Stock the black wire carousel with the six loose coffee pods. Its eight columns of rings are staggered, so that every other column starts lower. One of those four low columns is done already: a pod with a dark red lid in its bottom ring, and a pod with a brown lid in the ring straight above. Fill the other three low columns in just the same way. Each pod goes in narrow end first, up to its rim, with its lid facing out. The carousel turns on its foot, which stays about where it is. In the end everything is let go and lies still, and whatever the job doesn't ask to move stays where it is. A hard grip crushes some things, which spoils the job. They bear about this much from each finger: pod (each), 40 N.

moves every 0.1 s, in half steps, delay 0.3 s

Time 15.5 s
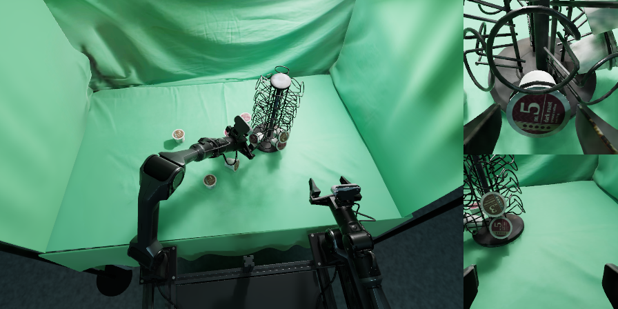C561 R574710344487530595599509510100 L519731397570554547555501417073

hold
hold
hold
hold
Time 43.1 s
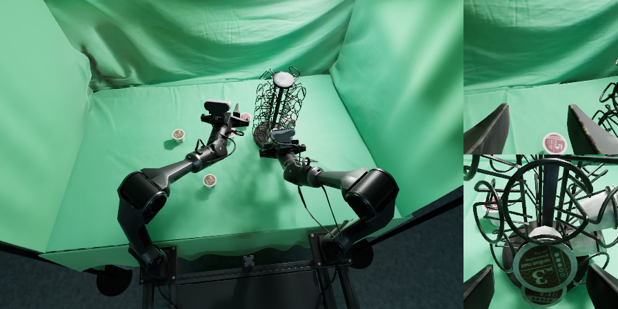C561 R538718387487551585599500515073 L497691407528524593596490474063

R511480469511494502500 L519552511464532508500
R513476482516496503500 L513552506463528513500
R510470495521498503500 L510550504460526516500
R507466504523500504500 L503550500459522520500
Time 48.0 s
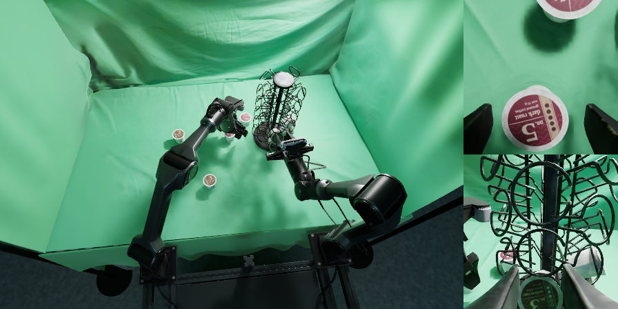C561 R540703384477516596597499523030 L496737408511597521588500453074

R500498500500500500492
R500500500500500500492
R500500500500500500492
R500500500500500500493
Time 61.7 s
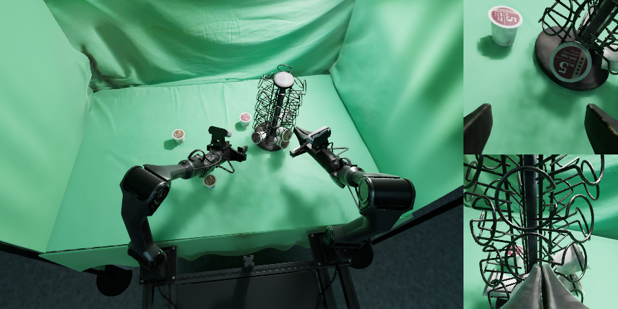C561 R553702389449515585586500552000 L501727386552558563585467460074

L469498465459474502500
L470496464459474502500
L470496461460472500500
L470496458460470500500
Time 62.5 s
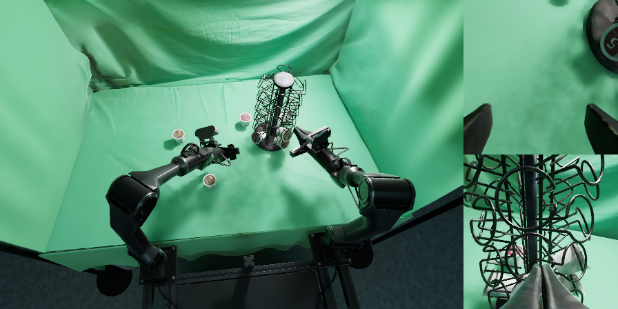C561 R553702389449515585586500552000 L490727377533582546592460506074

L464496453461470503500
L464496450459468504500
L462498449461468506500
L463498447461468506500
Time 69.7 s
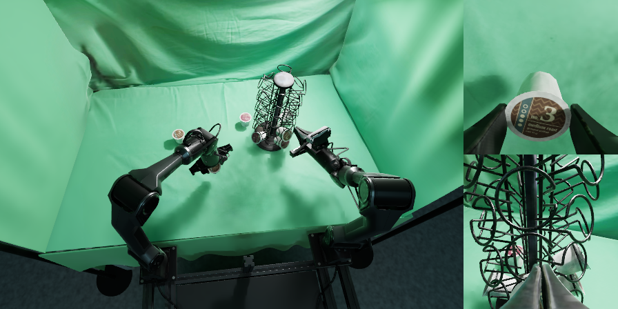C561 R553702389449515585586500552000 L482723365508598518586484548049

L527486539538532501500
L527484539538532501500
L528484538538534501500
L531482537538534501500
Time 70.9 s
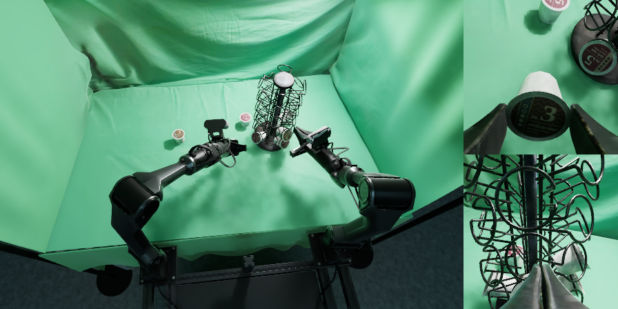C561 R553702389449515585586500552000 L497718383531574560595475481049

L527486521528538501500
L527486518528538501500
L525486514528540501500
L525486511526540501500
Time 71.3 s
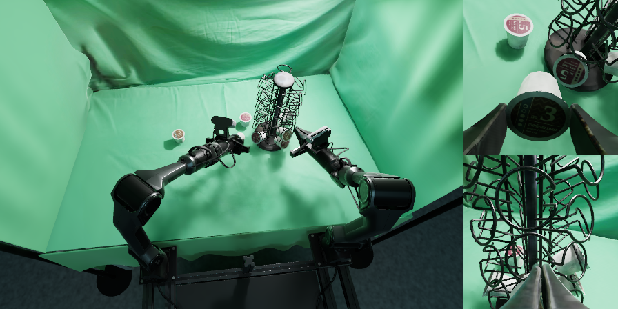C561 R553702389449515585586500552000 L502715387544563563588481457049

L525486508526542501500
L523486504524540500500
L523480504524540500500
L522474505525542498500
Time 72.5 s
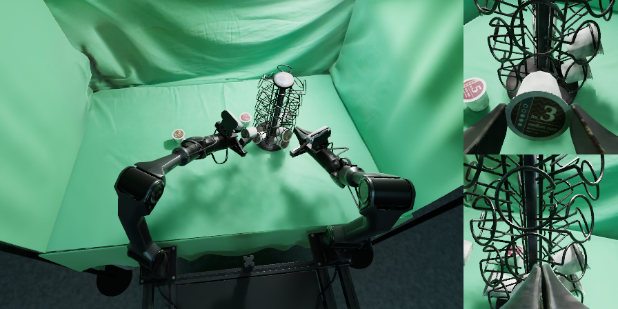C561 R553702389449515585586500552000 L510711390572547551558499419049

hold
hold
hold
hold
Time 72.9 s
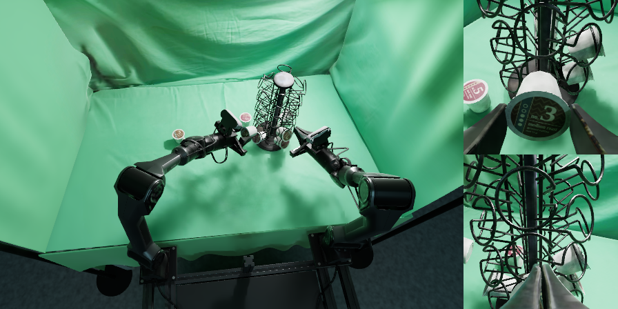C561 R553702389449515585586500552000 L510710391572546551558499419049

L510504504
L523508507500502500500
L522508505
L520510504
L519508506
L519508509500502500500
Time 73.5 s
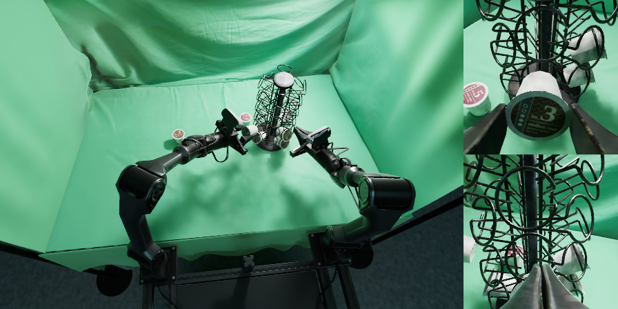C561 R553702389449515585586500552000 L512711392573546551558499418049

L518508507
L516506506
L519506503
L519506503
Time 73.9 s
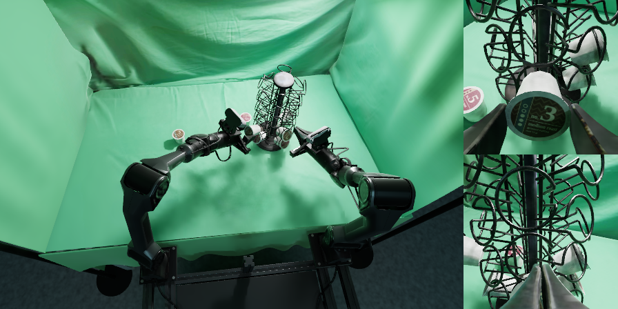C561 R553702389449515585586500552000 L514713394573546550557499418049

L517508504
L513506503
L508504499
L504502498
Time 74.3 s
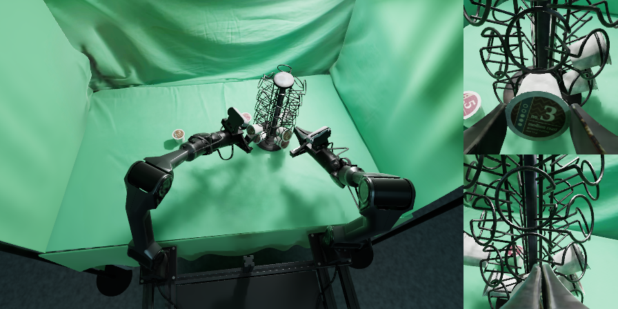C561 R553702389449515585586500552000 L516713395574546550556499417049

L504502498
L504504498
L504504498
L503502497
hold
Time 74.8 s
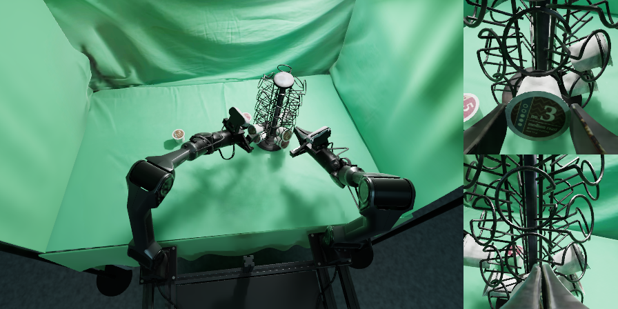C561 R553702389449515585586500552000 L517714395574546550556499417049

hold
hold
hold
L509504505501502498500
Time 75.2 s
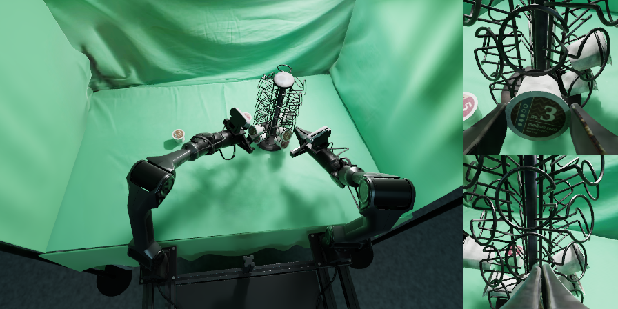C561 R553702389449515585586500552000 L517714395573546550556500417049

L513506509
L518508510
L515506507
L515504507503504500500
L515504507
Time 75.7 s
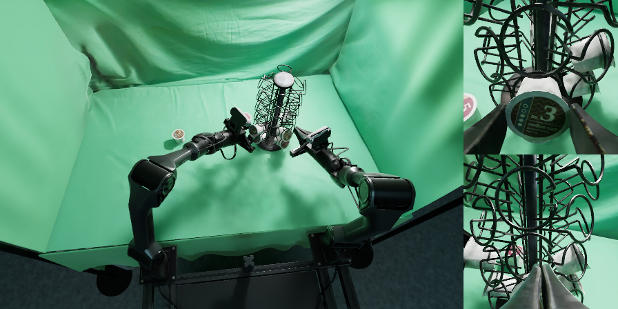C561 R553702389449515585586500552000 L519715396574546550557498418049

L515504507
L516504506503504500500
L512504505
L506502502
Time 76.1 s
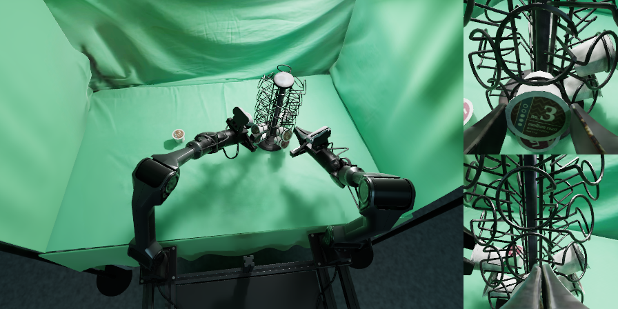C561 R553702389449515585586500552000 L521716397574545549556499417049

hold
hold
hold
hold
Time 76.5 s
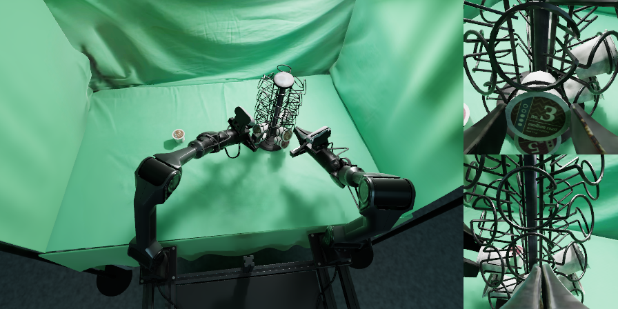C561 R553702389449515585586500552000 L522717398574545549556499417049

hold
L503498500500502500525
L501498498500502500525
L501500498500502500514
hold
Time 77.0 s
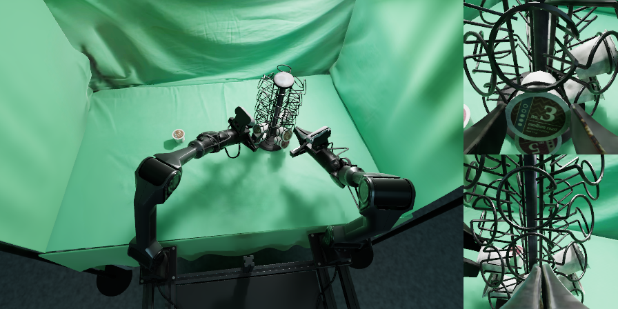C561 R553702389449515585586500552000 L522716398574545549555500417060

hold
hold
hold
hold
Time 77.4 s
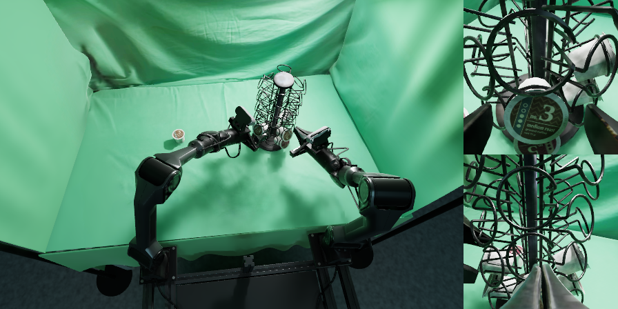C561 R553702389449515585586500552000 L523716398575545549554500416073

hold
hold
hold
L478492492499496502500
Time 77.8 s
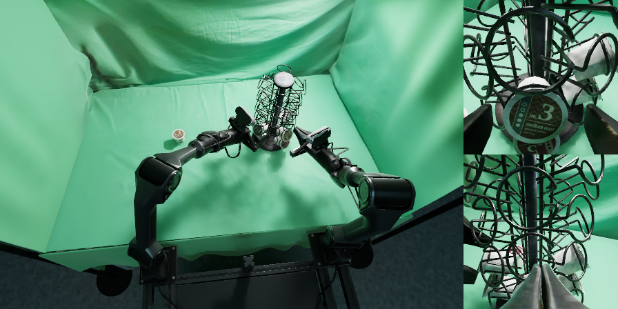C561 R553702389449515585586500552000 L523716398575545548554500416074

L456484481499494502500
L433496492503496508500
L420510507510500516500
L432530533510504516500
L445546548507506514500
L459552557503508508500
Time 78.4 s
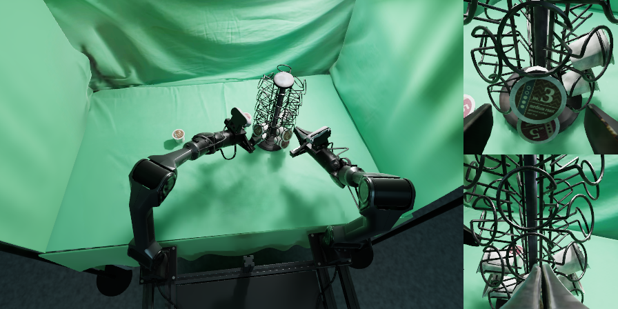C561 R553702389449515585586500552000 L515716396573547550555502417074

L478540541502508504500
L486534546500510494500
L491532553499512486500
L492532559499512483500
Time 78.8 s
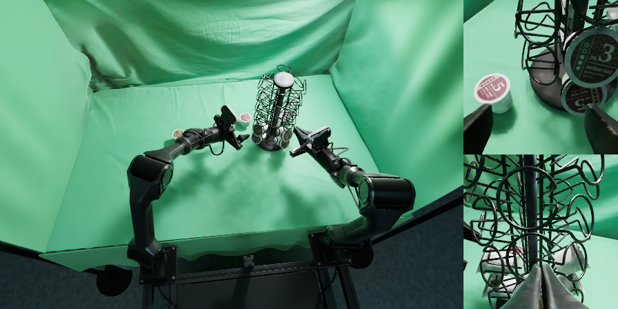C561 R553702389449515585586500552000 L506724405572550548552507415074

L491528547497510485500
L490524539499510486500
L494518532500510487500
L496514526502510489500
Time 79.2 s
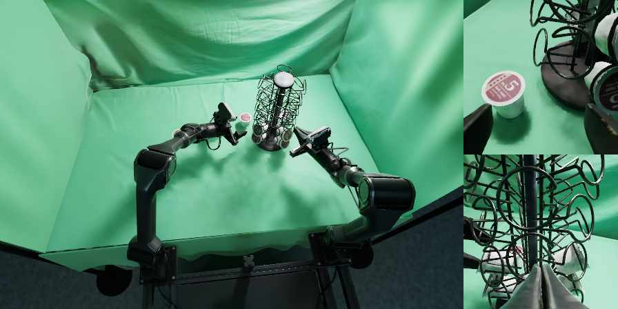C561 R553702389449515585586500552000 L505730414578544543547502412074

L495512522502506491500
L494508519502506491500
L494506516501504493500
L494506516502504494500
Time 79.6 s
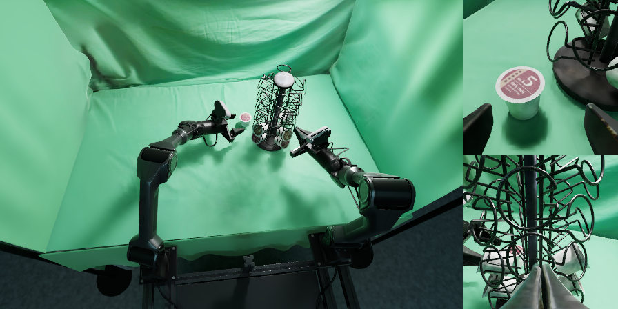C561 R553702389449515585586500552000 L505733418583539539543499410074

L494506516502504494500
L494508516502504494500
L495504512
L495500506
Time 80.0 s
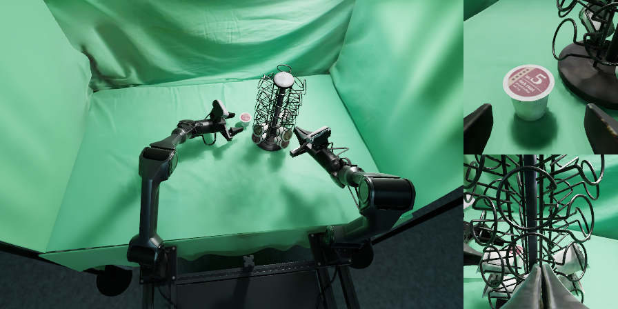C561 R553702389449515585586500552000 L504735421586536537540498408074

L497498503
L497496503
L497496503
L497496503
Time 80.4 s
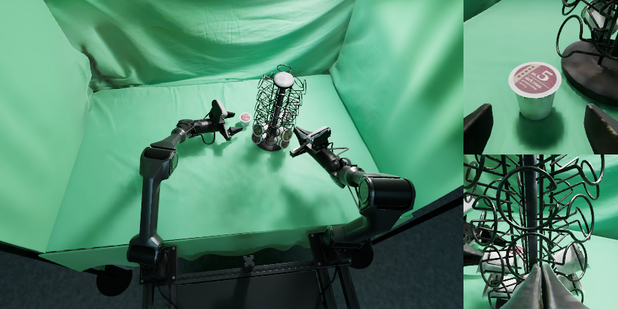C561 R553702389449515585586500552000 L504736422587534536539498408074

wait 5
L516498509
L529496515
L537498519
L539504513
L533506510
L528508508
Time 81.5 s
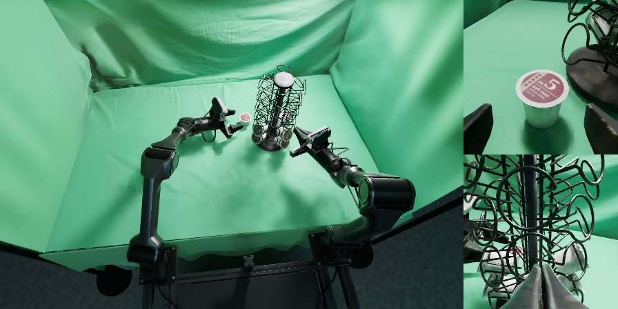C561 R553702389449515585586500552000 L506734425587532537539498408074

L523506507
L520506504
L520506504
L522506505
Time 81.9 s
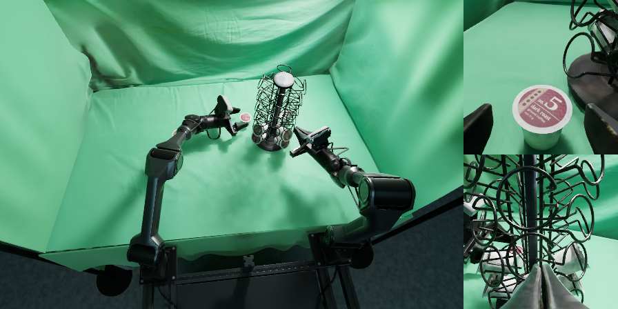C561 R553702389449515585586500552000 L510735427587533536539498408074

L520506504
L516506503
L511506499
L508506499
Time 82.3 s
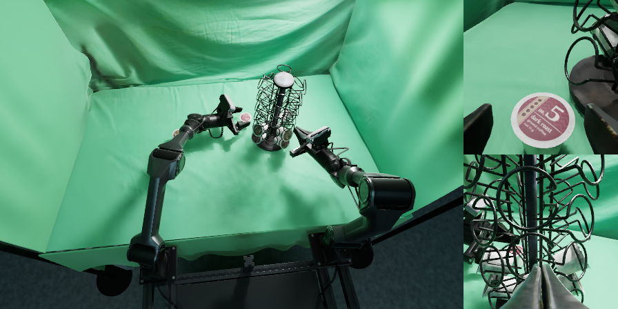C561 R553702389449515585586500552000 L512735428587533536539498408074

L506506500
L506504500
L506506500
L506504500
L504504498
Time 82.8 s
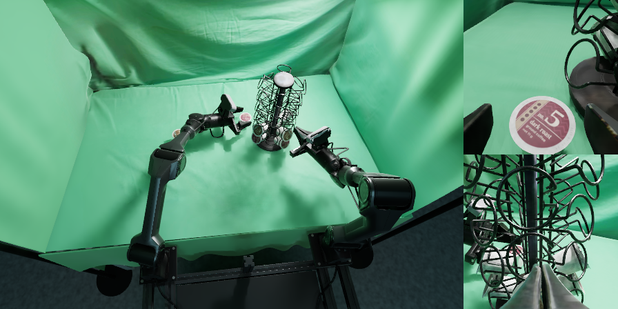C561 R553702389449515585586500552000 L513735428587533536539498408074

hold
hold
hold
L500500500498500499495
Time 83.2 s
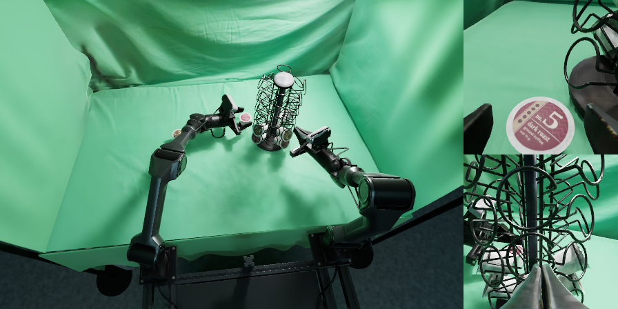C561 R553702389449515585586500552000 L514735428587534536539498408074

L500500500498500499495
L500500500498500499492
L500500500500500500492
L500498500500500500492
L500498500500500500492
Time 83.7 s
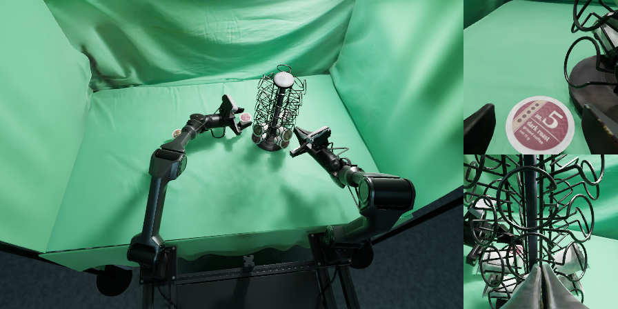C561 R553702389449515585586500552000 L514736428587534536539498408067

L500498500500500500492
L500498500500500500492
L500498500500500500492
L500498500500500500492
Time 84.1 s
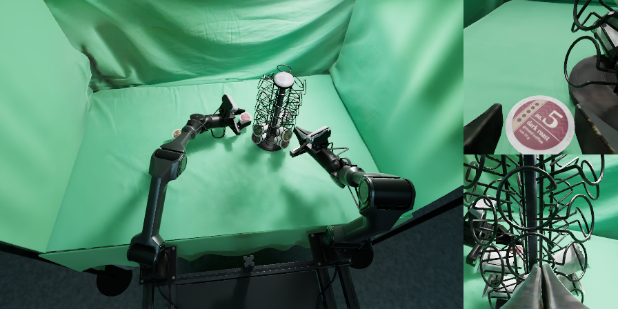C561 R553702389449515585586500552000 L514736428587534536539498408054

L500498500500500500492
L500498500500500500495
L500498500500500500495
L493472496500500500506
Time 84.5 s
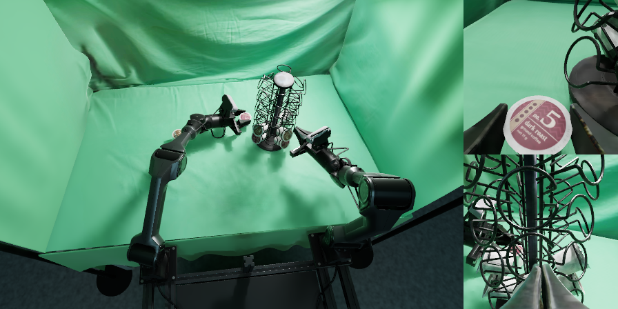C561 R553702389449515585586500552000 L514736428587534536539497408048

L484446494
L475436471500502500500
L467438450498504499500
L468458448
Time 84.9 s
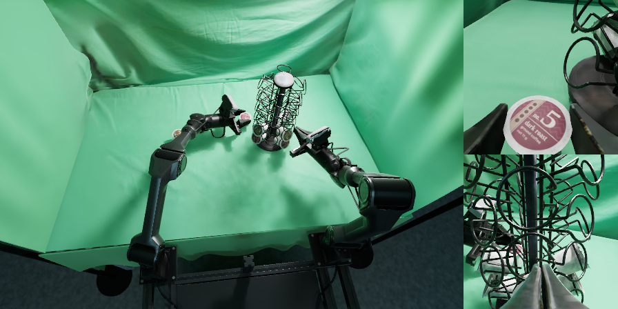C561 R553702389449515585586500552000 L513733427587534536539497408048

L471480438500506497500
L472494428498506496500
L474498430498504496500
L475500428
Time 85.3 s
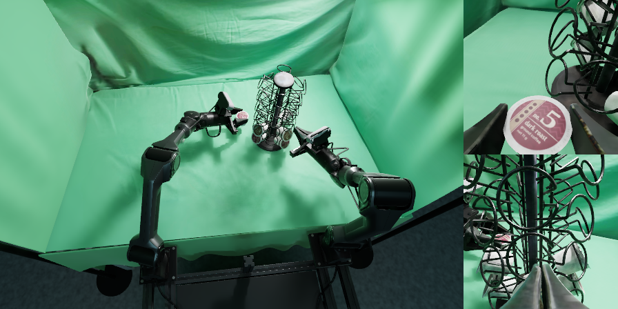C561 R553702389449515585586500552000 L509725419587535534537497407048

L472498426
L474498432504502495500
L475498431
L473500427
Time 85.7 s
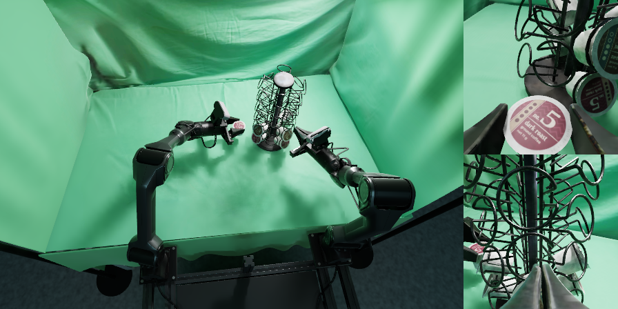C561 R553702389449515585586500552000 L506726406588536531535495407048

L473500427501498496500
L472502426503496497500
L470502424504494495500
L470502424504494495500
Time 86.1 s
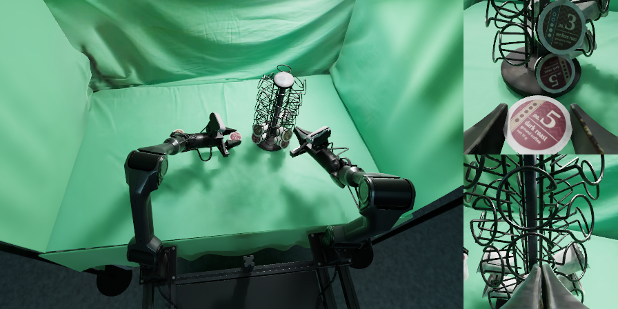C561 R553702389449515585586500552000 L502726393589535530534495406048

L473506427505494497500
L475508434504494498500
L477508444504494498500
L480506453503494497500
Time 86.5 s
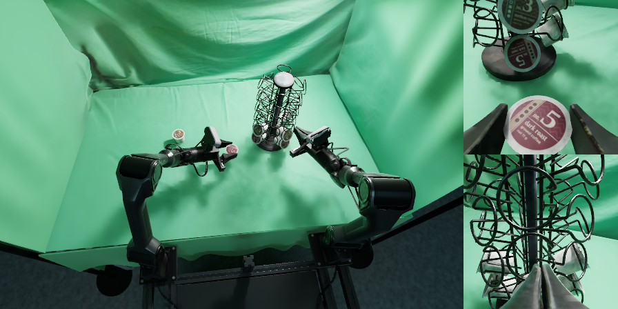C561 R553702389449515585586500552000 L498728380588535532536496407048

L485502469504496495500
L489506480
L492510485
L492514488
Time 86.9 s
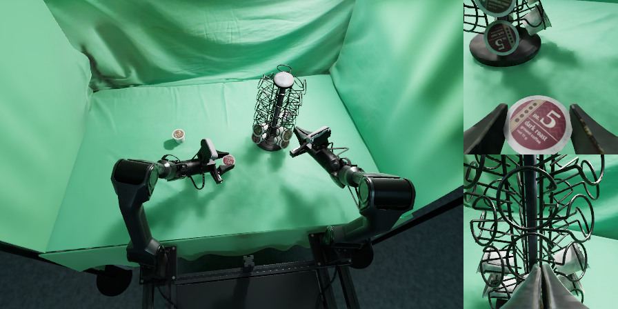C561 R553702389449515585586500552000 L496730371587535534537497407048

L492518488
L492520491
L492520493
L494520495
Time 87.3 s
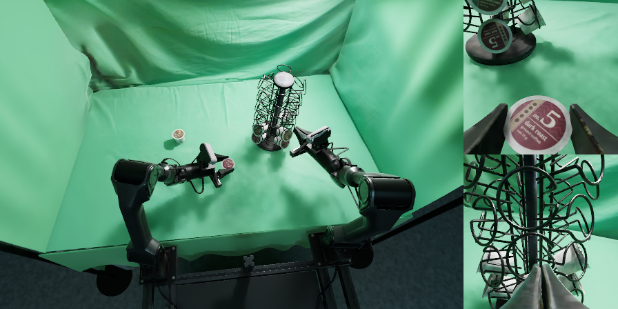C561 R553702389449515585586500552000 L495731369588533534537499407048

L495518496
L495512496
L494508498
L494506498
